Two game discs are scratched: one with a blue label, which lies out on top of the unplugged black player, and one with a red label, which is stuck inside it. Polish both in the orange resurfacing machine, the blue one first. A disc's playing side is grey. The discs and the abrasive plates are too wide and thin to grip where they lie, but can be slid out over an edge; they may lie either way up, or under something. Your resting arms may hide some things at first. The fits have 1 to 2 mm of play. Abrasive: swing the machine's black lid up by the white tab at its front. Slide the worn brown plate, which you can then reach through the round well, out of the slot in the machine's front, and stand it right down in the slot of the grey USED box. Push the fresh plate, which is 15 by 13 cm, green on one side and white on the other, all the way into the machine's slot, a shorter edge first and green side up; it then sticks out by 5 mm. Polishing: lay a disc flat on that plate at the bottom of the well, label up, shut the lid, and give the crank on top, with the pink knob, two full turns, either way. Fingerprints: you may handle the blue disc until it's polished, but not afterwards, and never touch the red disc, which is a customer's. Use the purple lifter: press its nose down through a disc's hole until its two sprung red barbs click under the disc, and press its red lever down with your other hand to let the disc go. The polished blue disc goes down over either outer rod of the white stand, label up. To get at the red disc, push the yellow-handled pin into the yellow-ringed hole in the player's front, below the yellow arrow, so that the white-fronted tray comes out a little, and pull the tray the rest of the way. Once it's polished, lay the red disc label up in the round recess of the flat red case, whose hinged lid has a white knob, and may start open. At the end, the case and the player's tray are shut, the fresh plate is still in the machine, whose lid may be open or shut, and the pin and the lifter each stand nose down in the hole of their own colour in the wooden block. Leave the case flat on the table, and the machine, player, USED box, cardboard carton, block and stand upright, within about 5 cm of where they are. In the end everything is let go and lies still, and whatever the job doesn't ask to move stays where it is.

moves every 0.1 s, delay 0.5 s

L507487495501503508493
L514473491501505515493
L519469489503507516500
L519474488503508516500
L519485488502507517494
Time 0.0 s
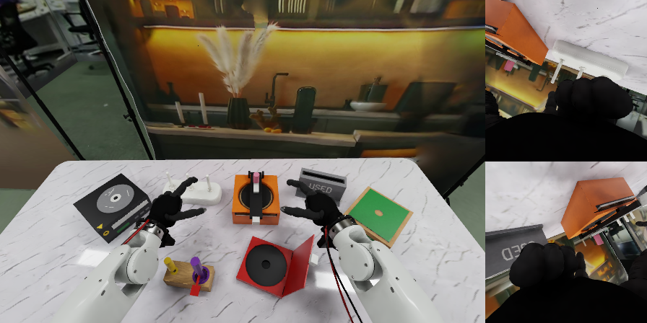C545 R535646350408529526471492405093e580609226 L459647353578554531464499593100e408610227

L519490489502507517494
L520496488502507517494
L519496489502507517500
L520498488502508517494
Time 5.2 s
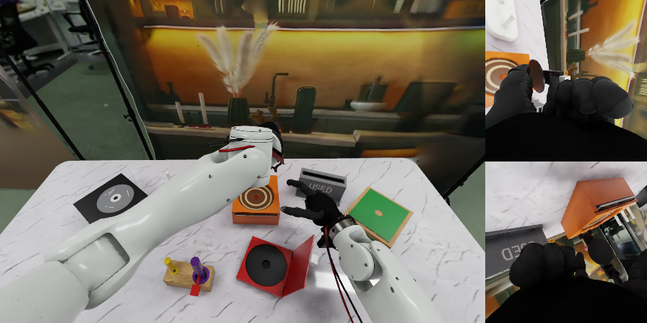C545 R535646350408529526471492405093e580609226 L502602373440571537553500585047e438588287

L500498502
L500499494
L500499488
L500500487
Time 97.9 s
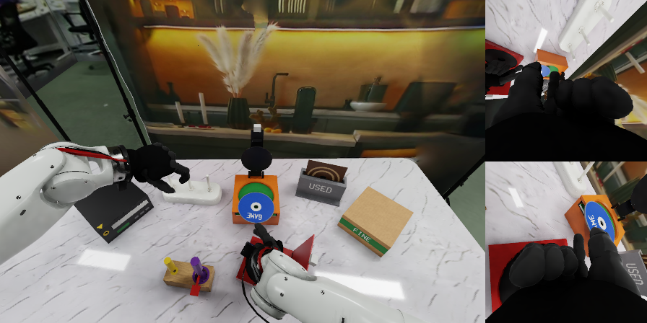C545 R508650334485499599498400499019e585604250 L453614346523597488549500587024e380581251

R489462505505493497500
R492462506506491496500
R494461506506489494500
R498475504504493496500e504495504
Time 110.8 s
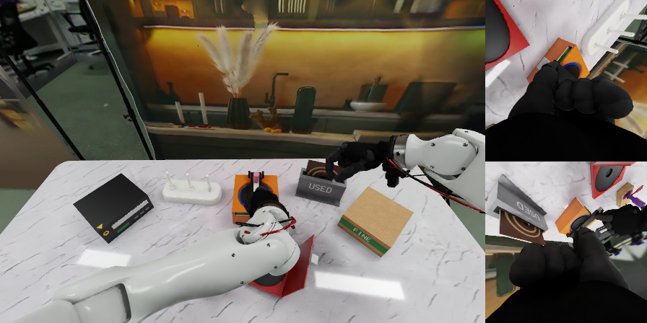C545 R558614351421547460526466410000e614559260 L508646339474597500499499600000e438603272

hold
hold
L502485512500506500500
L503468525500512500500
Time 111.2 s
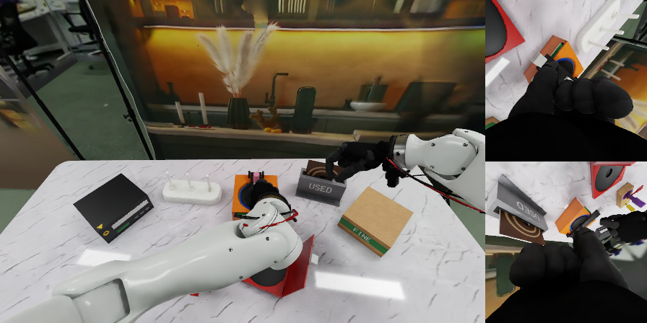C545 R558614351421547460526466410000e614559260 L508638339474597500498499600000e437602273

L500463536501512499514
L500470537501512499509
L500484536501513500526
L499493537501513500521
L498501537501513501521
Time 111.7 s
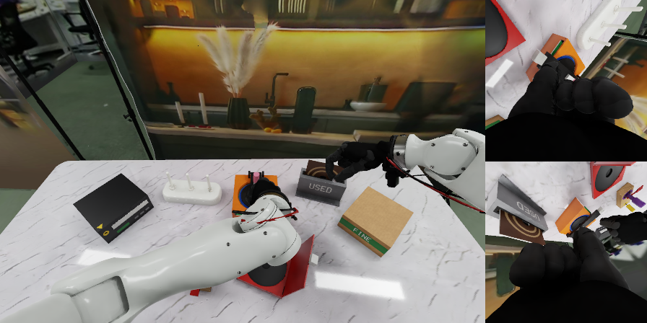C545 R558614351421547460526466410000e614559260 L509633343474596501508501600000e436600276

L498504539501513501514
L497504524500507500506
L495508523500506500500
L500514527500511500500
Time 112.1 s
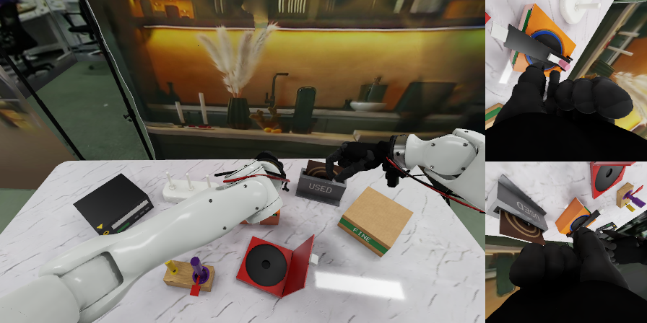C545 R558614351421547460526466410000e614559260 L511626356476597507529500596025e433594282

L495518522500506501500
L493520511
L496521504
L495523502
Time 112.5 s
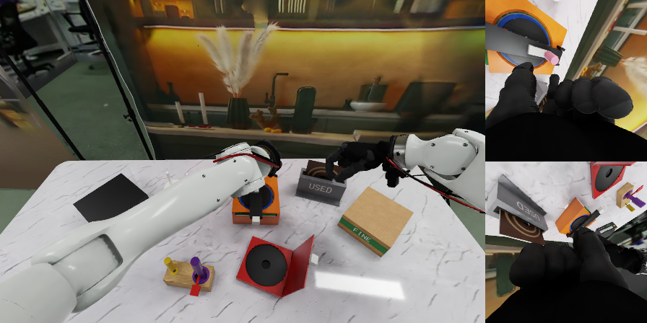C545 R558614351421547460526466410000e614559260 L512627368478597512544499590038e432590285

L497515500
L499506499
L501501500500501500488
L501500501500501500488
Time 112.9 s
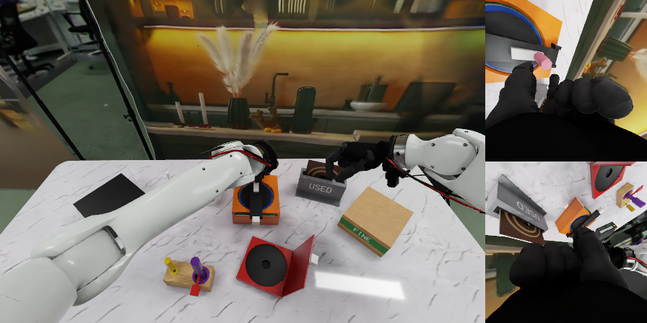C545 R558614351421547460526466410000e614559260 L510635374478597513549499587038e432589287

hold
hold
hold
hold
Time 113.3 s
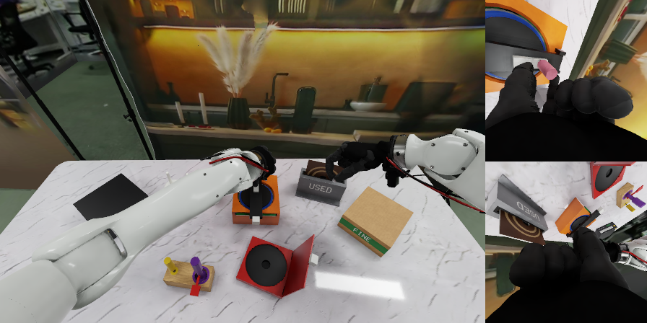C545 R558614351421547460526466410000e614559260 L509638374478597513549500587033e433589286

L500500500500500500487
L500500500500500500487
hold
hold
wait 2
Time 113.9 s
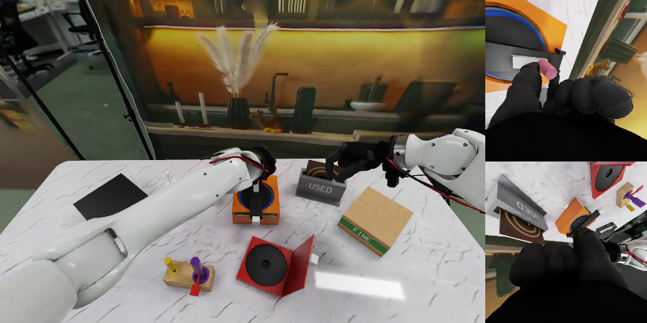C545 R558614351421547460526466410000e614559260 L509638374478597513549500587019e433589286

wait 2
L491500498
L482500497
L480500491
L482500487
L487500482
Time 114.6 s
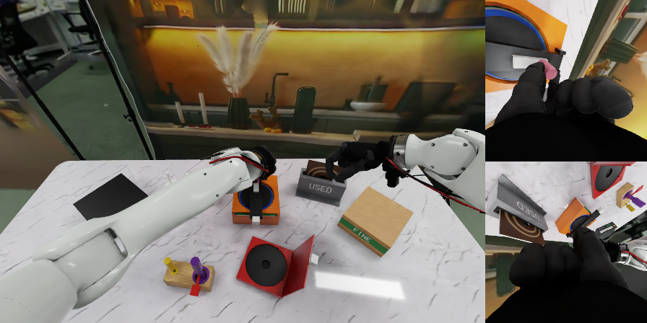C545 R558614351421547460526466410000e614559260 L509638374478597513549500587018e431590286

L491500479
L498500478
L503500478
L509500479
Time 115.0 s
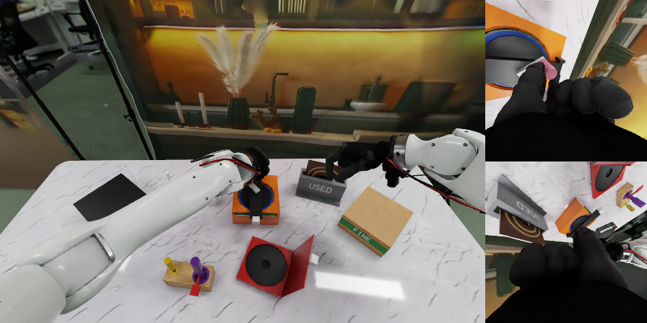C545 R558614351421547460526466410000e614559260 L502638371477597513549500587018e426591283

L514500481
L518500486
L522500489
L525500496
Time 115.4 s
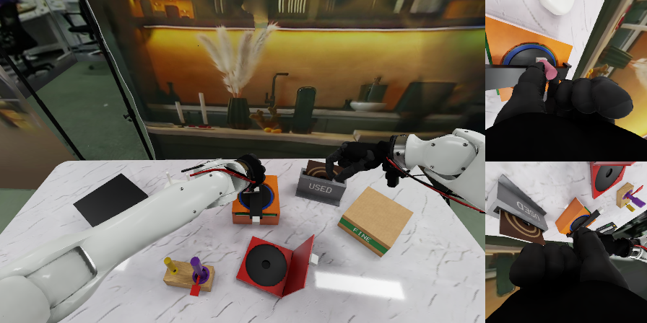C545 R558614351421547460526466410000e614559260 L501638363477597513549500587018e421593280

L523500502
L519500509
L517500513
L512500518
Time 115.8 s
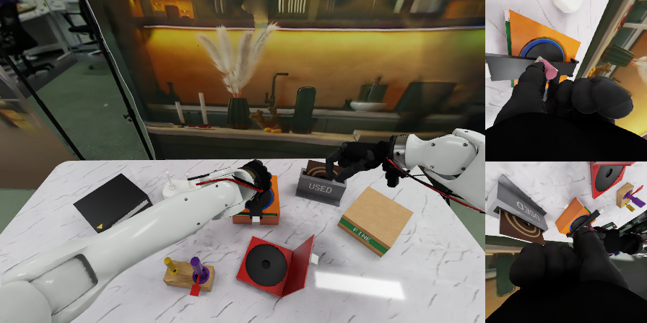C545 R558614351421547460526466410000e614559260 L507638357477597513549500587018e424595279

L508500520
L501500522
L497500522
L490500520
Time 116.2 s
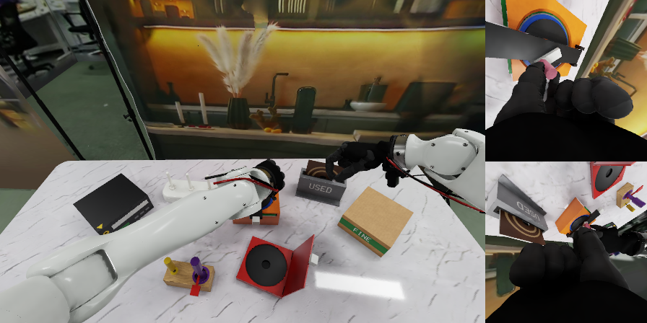C545 R558614351421547460526466410000e614559260 L515638360478597513549500587018e431594281

L486500518
L482500513
L479499510
L477500503
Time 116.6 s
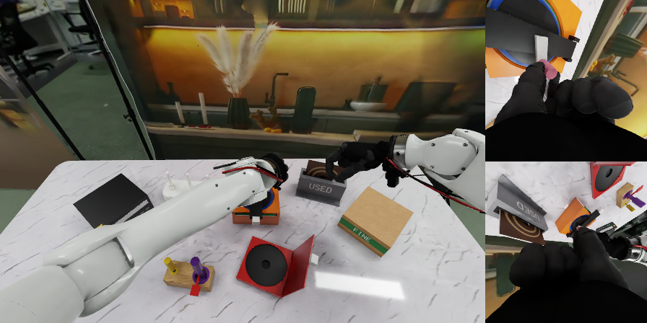C545 R558614351421547460526466410000e614559260 L517638369478597513549500587018e436591285

L476500498
L479499492
L481499487
L486499482
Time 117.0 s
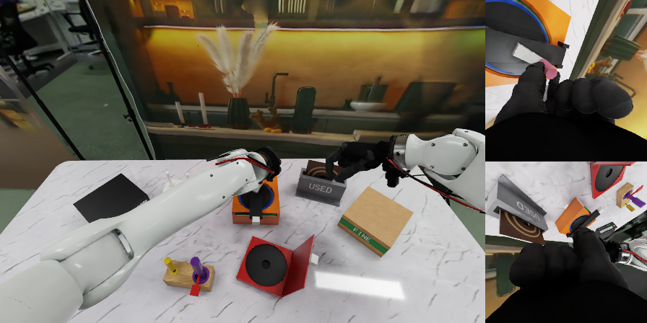C545 R558614351421547460526466410000e614559260 L511639374478597513550500587018e433590285

L491499480
L498500479
L502500478
L508499480
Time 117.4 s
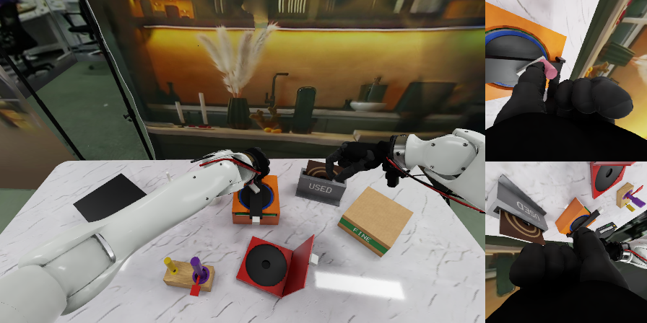C545 R558614351421547460526466410000e614559260 L502639371477597513550500587018e426591283

L513499482
L517500487
L521500490
L524500496
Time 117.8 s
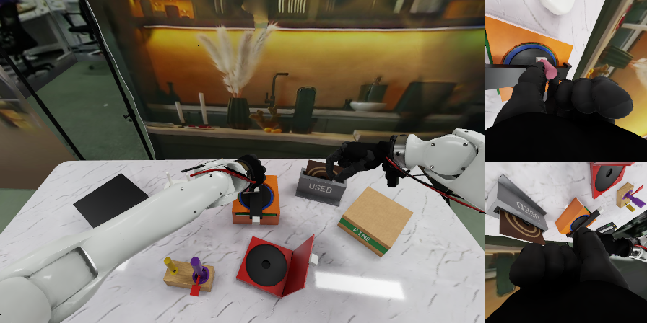C545 R558614351421547460526466410000e614559260 L501638363478597513549500587018e421594280

L523500502
L519500509
L517500514
L512500518
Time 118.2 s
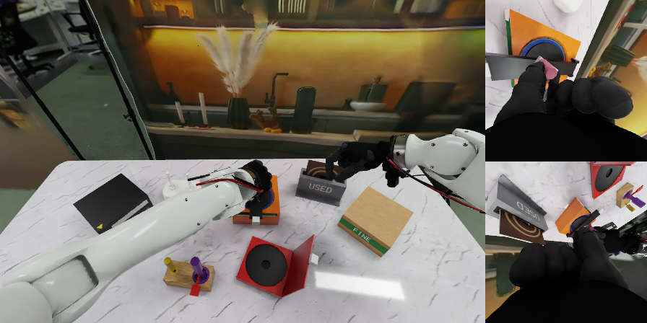C545 R558614351421547460526466410000e614559260 L507638357477597513549500587018e424595279

L507500520
L501500522
L496500523
L490500520
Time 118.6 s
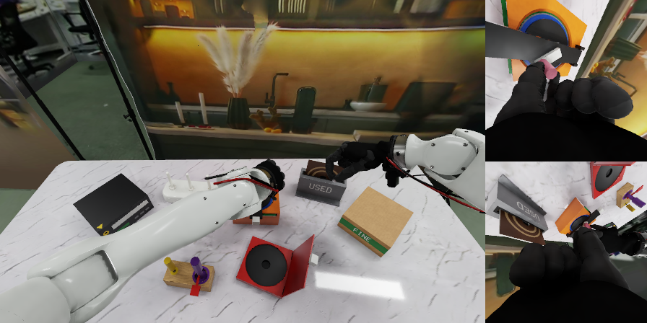C545 R558614351421547460526466410000e614559260 L515638360478597513549500587018e431594281

L486500517
L482499513
L479499510
L485500506
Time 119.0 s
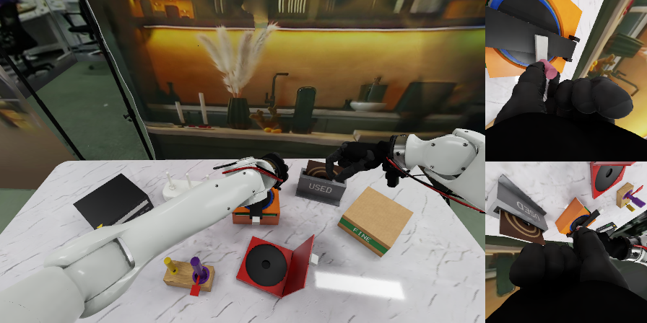C545 R558614351421547460526466410000e614559260 L517639369478597513550500587018e436592284

L487500501
L485500499
L486499498
L490499498
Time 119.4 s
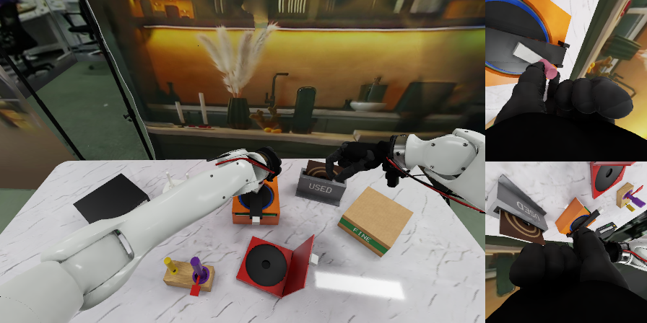C545 R558614351421547460526466410000e614559260 L511639374478597513549500587018e434590286

L492499497
L493500496
L493500496
L494499495
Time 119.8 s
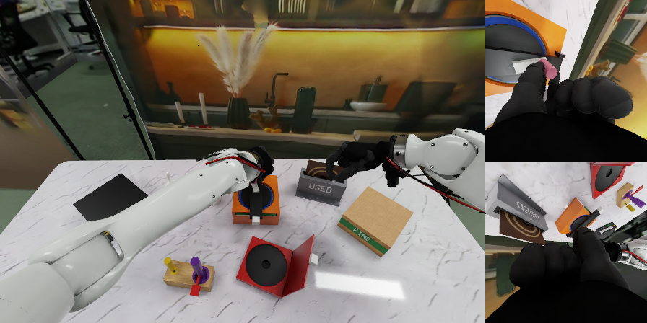C545 R558614351421547460526466410000e614559260 L506639374478597513550500587017e430590285

L494499495
L497499498
L499499500
hold
